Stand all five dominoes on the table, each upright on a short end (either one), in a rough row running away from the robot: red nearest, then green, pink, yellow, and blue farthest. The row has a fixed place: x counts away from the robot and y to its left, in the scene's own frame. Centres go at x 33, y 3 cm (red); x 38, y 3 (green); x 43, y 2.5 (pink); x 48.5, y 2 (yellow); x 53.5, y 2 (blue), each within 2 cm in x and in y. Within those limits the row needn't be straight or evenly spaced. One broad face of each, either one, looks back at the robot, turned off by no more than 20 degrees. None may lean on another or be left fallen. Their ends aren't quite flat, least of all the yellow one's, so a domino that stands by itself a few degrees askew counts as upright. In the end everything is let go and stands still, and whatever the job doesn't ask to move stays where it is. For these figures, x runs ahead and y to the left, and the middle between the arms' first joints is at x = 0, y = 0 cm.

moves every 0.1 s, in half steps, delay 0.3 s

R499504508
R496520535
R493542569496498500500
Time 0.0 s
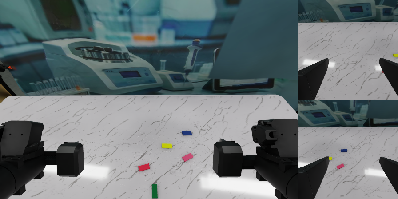C547 R552583292500560580600500500086 L442588294502566575600500498087

R490566598494498500500
R484590612494498500500
R478612621494498500500
R477634618493498501500
R473648608493498501500
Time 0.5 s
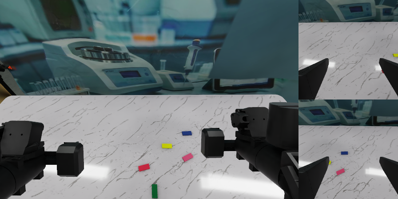C547 R550595310498563578600500502086 L442588294502566575600500498087

R471652590494498500500
R473646569494498500500
R480630548494498500500
R485600531
R490560518
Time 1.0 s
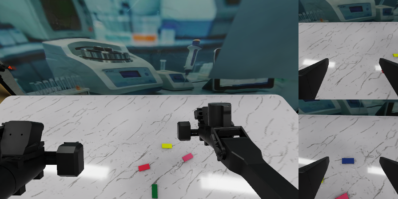C547 R543632334497568573600500504086 L442588294502566575600500498087

R495524507
R501504503
hold
hold
hold
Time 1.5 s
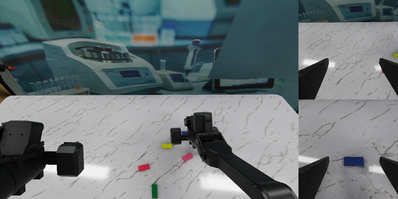C547 R541646338497569572600501504086 L442588294502566575600500498087

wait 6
R499512502500498500483
R500522504498498499483
R502528505498500499486
R502526505
R501520503500500500495
R500518500
R501514498
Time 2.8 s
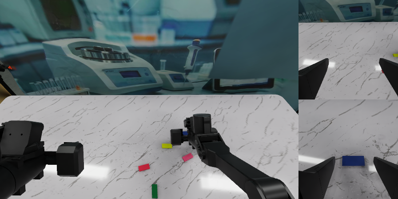C547 R541651340497570572600501504057 L442588294502566575600500498087

R500510500
R500508500
R501506498
R501506498500500500489
R500504500500500500489
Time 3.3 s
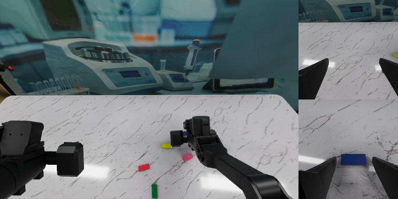C547 R542653340497570572600501504061 L442588294502566575600500498087

R501504498498500499491
R499504497498500499494
R500502500500500500490
R498502499500500500494
R499504497497500501494
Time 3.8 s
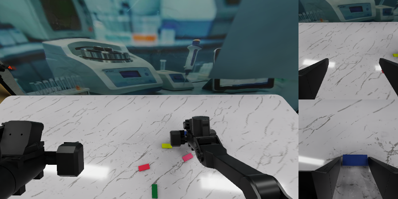C547 R542653340497569572600500504042 L442588294502566575600500498087

hold
R500494500
R501492498
R507492488500508500506
R511494479500516500500
